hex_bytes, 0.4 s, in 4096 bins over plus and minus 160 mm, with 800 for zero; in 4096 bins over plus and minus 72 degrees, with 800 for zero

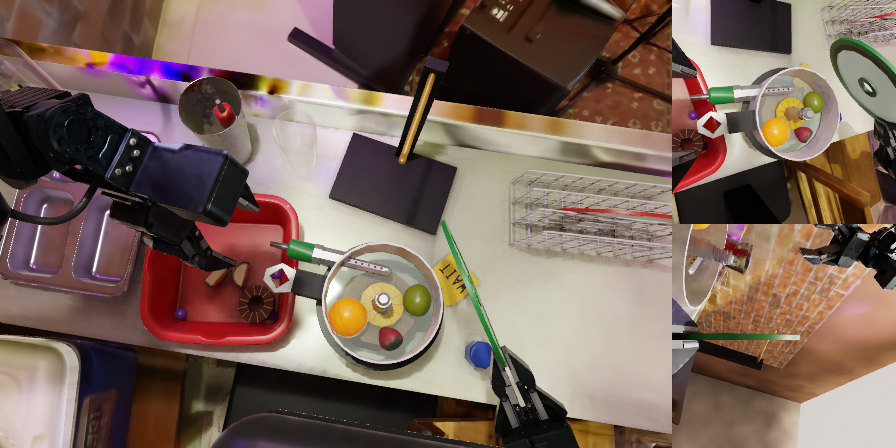R 201 603 -28, -40 -23 89, 89 -31 32, 5. L -109 500 109, 46 87 -17, -35 0 -94, 55. Camera 802, 0 97 23, 100 0 0

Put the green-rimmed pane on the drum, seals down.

8D3713A1B9E49E44C6FFF800800800800800800799
